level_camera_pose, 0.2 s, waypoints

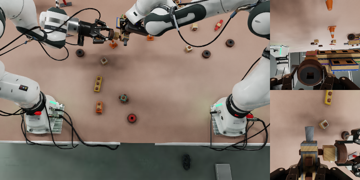R -53 933 645, -44 90 -1, -90 -44 -1, 32. L -133 933 631, 94 34 -1, 3 -5 100, 52. Camera 1123, 0 95 31, 100 0 0
R487733411456590499410456499032 L467733408594534499503495600052

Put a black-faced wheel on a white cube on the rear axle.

R487733411457590499410457499000 L468734408594534499503495600011
